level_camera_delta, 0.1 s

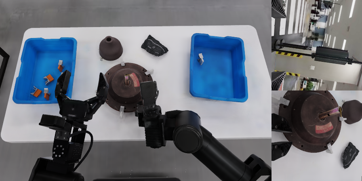R 38 769 254, -6 82 58, 99 -1 12, 21. L -151 549 300, 13 -13 98, 98 -15 -15, 104. Camera 864, 0 93 38, 100 0 0

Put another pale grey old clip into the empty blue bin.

R469503475499500501501
